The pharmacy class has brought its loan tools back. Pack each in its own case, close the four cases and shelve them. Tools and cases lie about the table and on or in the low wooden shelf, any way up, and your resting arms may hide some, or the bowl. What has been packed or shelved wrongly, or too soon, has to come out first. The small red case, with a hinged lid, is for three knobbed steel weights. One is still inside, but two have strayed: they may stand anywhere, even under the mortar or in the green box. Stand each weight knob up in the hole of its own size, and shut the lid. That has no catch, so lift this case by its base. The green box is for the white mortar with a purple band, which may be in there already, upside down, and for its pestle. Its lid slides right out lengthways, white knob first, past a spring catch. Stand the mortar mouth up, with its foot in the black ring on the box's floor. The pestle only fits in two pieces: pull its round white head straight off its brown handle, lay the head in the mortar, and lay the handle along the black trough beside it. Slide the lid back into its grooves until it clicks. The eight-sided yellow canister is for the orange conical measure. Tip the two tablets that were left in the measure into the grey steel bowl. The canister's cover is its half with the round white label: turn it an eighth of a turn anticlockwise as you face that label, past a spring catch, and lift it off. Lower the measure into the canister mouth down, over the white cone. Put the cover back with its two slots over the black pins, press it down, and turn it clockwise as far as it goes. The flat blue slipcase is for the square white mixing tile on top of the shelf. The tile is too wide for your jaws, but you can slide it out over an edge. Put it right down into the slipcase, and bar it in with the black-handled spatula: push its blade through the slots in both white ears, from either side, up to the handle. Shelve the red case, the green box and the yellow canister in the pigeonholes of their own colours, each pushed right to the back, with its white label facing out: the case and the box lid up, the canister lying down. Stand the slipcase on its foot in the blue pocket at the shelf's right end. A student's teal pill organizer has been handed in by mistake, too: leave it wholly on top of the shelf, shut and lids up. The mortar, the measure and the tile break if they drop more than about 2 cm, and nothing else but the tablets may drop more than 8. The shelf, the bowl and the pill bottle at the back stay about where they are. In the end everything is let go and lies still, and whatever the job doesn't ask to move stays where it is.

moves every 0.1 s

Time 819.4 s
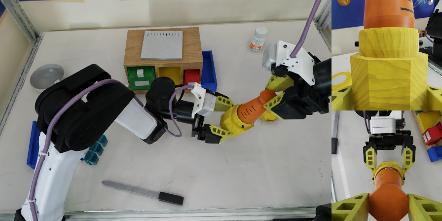C557 R545597318443579522528494596036 L537628323596500473473508404064

R499503501
R499502501
hold
hold
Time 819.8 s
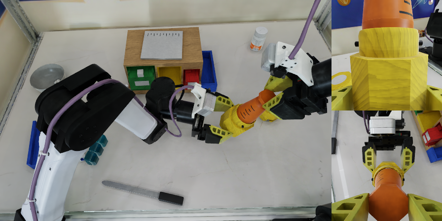C557 R545597319443579522528493596036 L537628323596500473473508404064

hold
hold
hold
R499504501
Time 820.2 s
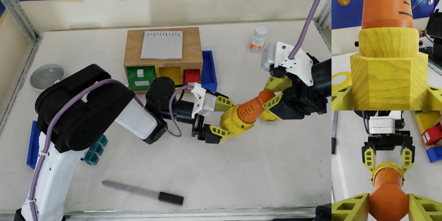C557 R545597319443579522528493596036 L537628323596500473473508404064

R498509503
R497513504
R496515505
R495516505
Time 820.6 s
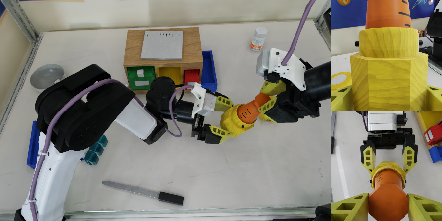C557 R544602319443579522528494596036 L537628323596500473473507404064

R495516505
R496516505
R496515505
R497510504
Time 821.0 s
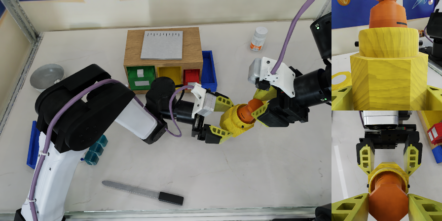C557 R542607320443579522528494596036 L537628323596500472472507404064

R498508504
R498507503
R498508503
R498506503
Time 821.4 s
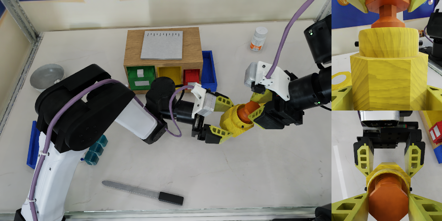C557 R541610321443579522528494596036 L537628323596500472472507404064

R499506503
R498507502
R498508502
R499506502
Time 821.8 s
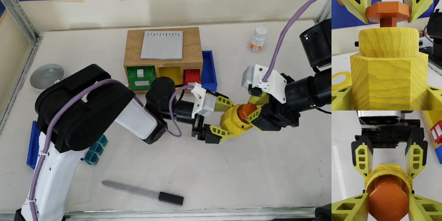C557 R541612321443579522528493596036 L537628323596500472472507404064

R500503502
hold
hold
hold
R500501501500500500514
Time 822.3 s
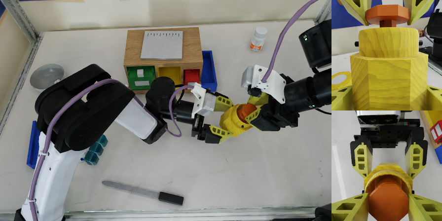C557 R540613321443579522528493596036 L537628323596500472473507404064

R500501501500500500514
R500501500500500500513
R501501500
hold
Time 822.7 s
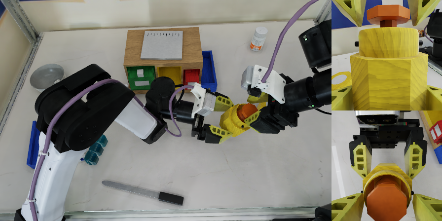C557 R540613321443579523528493596048 L537628323596500473473508404064

hold
R504486497
R508473495500498501500
R512461492500498500500
R515455490500499499500
R517473493495500491500
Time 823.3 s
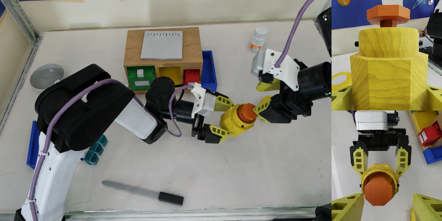C557 R543602322443578527529489595048 L537628323596500473473508404064

R519493499491502484500
R527509511488502479540
R534517519488502477540
R535514519490501479526
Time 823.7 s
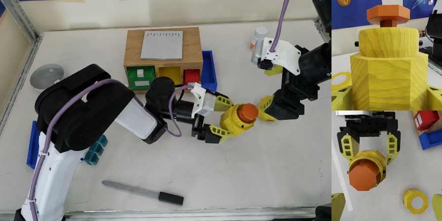C557 R549602329458588521530491595089 L537628323596500473473508404064

R537513519492500481506
R537514519492500482500
R538517521491499482500
R530513514492499486500
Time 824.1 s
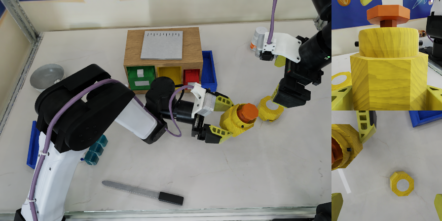C557 R557606336471594518531491595092 L537628323596500473473508404064

R528518512492499487500
R527522511491499487500
R529528516490499485500
R524522512491499488500
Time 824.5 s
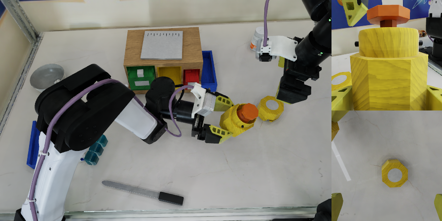C557 R565615343484598511530494595092 L537628323596500473473508404064

R521526509492499488500
R518527508494499489500
R517532510494499489500
R514528507494499491500
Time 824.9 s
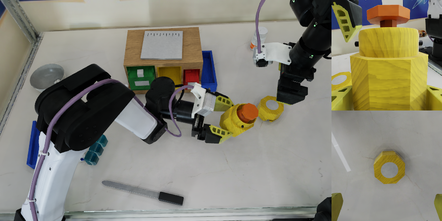C557 R568622346493599507530496595092 L537628323596500473473508404064

R511528502494498492500
R509526499494498494500
R507526498494498495500
R507523498494498495500
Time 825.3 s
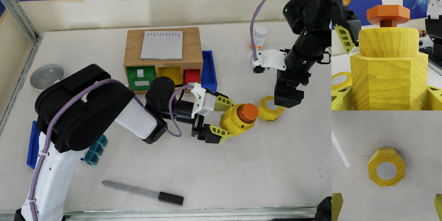C557 R570627347496600505530496595092 L537628323596500473473508404064

R506521497495498496500
R505518497496498497500
R504518496495498498500
R504515496495498498500
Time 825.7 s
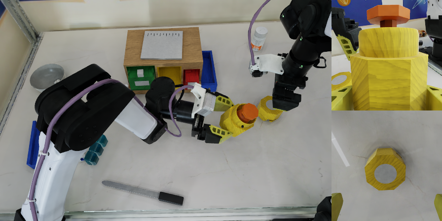C557 R571631347498600505530496595092 L537628323596500473473508404064

R504515495495498498500
R504516494495498498500
R504517493494499498500
R504514494494499498500
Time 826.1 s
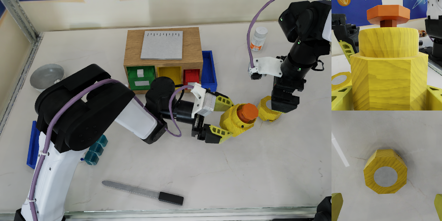C557 R571634348498600504529496595092 L537627323596500473473508404064

R504512494495499498500
R504510494495499498500
R504509493495499498500
R504508494495499498500
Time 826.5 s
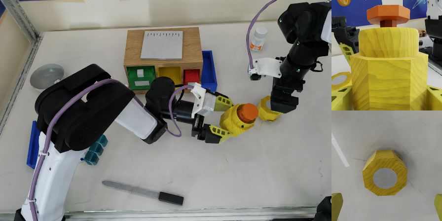C557 R571634348498600504529496595092 L537627323596500473473508404064

R504508493495499498500
R503507493495499498500
R503505494495499498500
R502503495496499499500
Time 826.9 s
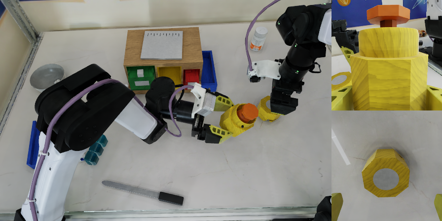C557 R571636347499600502529498596092 L537627323596500473473508404064

R502501495497499499500
R501498495
R500497496
R500498498
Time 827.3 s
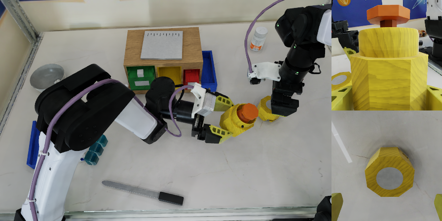C557 R571637346500600500528500596092 L537627323596500473473508404064

R500497500
R500497501
R500498502
R499498502
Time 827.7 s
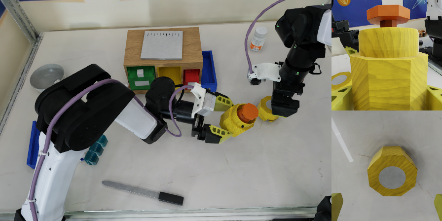C557 R572637345500600499528501596092 L537627323596500473473508404064

R499498503
R499498503
R500498503
R500498502
R500498502
hold
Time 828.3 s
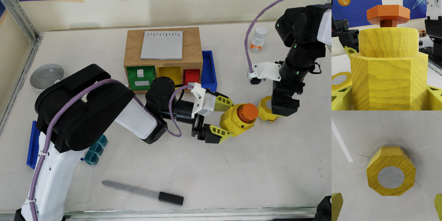C557 R572637346500600499528501596092 L537627323596500473473508404064

hold
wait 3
R500507501501499500500
R500514503
R500522503
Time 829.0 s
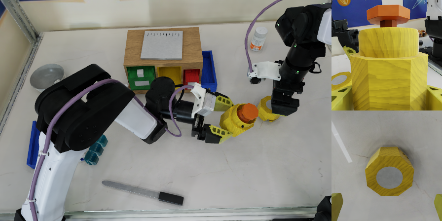C557 R571637346500600500528500596092 L537627323596500473473508404064

R500528503501498500500
R500525503
R500525504
R500523504
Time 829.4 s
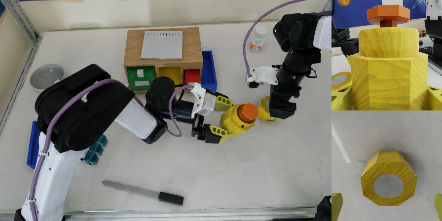C557 R571641347500600500527500596092 L537627323596500473473508404064

R500522502
R500522501
R500521501
R500520500
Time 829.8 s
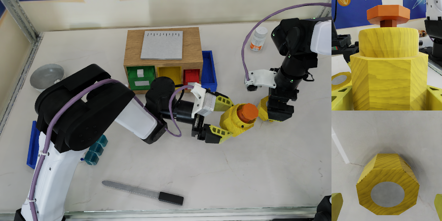C557 R571644347500600501526499596092 L537627323596500473473508404064

R500520499
R500520499
R501520499
R501517500
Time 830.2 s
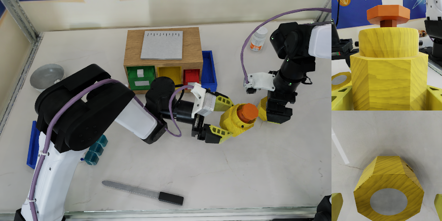C557 R571647347500600501526499596092 L537627323596500473473508404064

R500515500
R500513499
R500512499
R500512498
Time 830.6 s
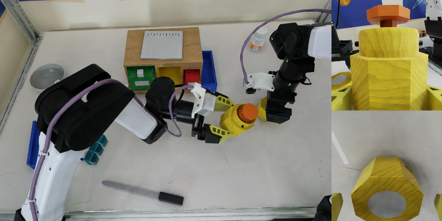C557 R571647347500600501526499597092 L537627323596500473473508404064

R500512498
R500510498
R501506500
R500502501
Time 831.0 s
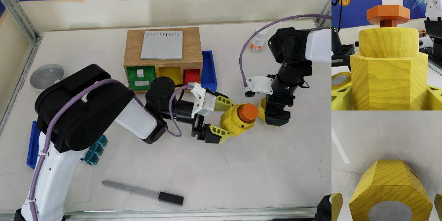C557 R571650346500600500526500597092 L537627323596500473473508404064

hold
hold
hold
hold
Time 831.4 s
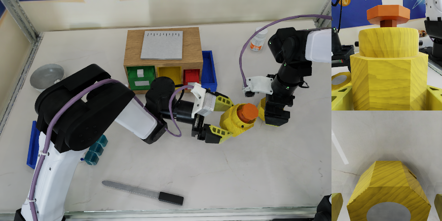C557 R571650347500600501526499597092 L537627323596500473473508404064

R501500499499500500460
R501500499499500500460
R500500499499500500460
R500500499499500500460
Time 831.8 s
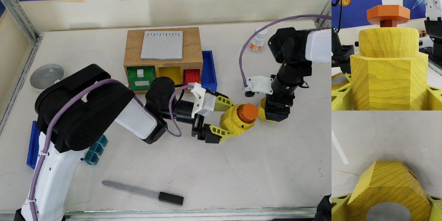C557 R571650347500600501526499597064 L537627323596500473473508404064

R500500499499500500460
R500500499499500500460
R499481499
R499463498499500501490
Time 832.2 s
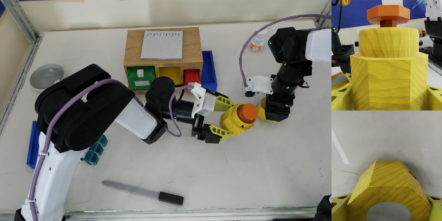C557 R571649347500600500526500597064 L537627323596500473473508404064

R498448495500501502490
R497440492
R495433485501501503490
R492427484502502504490
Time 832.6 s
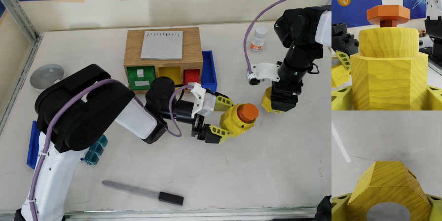C557 R571636347500600500526500597064 L537627323596500473473508404064

R488424481505502506490
R482423477506502507490
R475425469510503510490
R469427466514503512490
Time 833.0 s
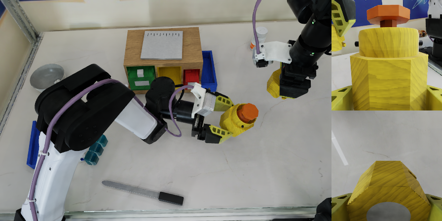C557 R568616344496600509526492596064 L537627323596500473473508404064

R464435459512504513490
R460441456510504514490
R459457457506504515490
R462469460504504515490
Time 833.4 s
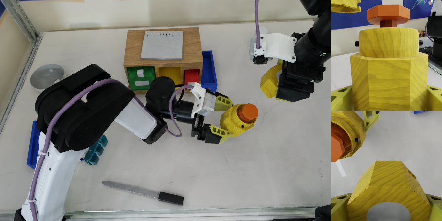C557 R556601332487597519526485595064 L537627323596500473473508404064

R467477465503504514490
R478486474501504511490
R481494478498503508490
R483499480496502507490
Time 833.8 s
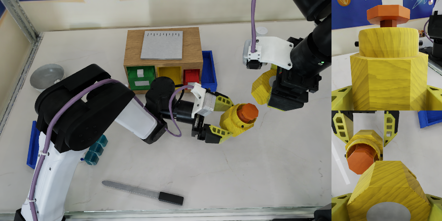C557 R550598326481596520528485595064 L537627323596500473473508404064

R482501479495501507490
R485499482495501506490
R489499486498501507490
R490500489500501507490
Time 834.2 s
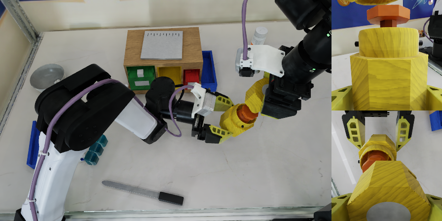C557 R547601322480597514527492596064 L537627323596500473473508404064

R491501490501501508490
R490496493503501508490
R489493497505500509490
R488494500506500508490
